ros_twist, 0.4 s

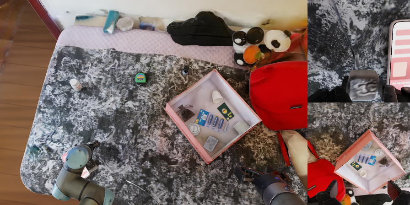R 370 -314 420, 46 0 -89, 1 100 1, 88. L 379 339 54, 18 17 -97, -66 75 1, 51. Camera 300 6 1214, 29 4 -96, 13 -99 0

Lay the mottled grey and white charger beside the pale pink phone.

right_twist: {linear: {x: 0.000, y: 0.000, z: 0.000}, angular: {x: 0.00, y: 0.00, z: 0.00}}
right_gripper: {position: 0.088}
left_twist: {linear: {x: -0.017, y: 0.002, z: -0.010}, angular: {x: 0.00, y: 0.01, z: 0.00}}
left_gripper: {position: 0.011}
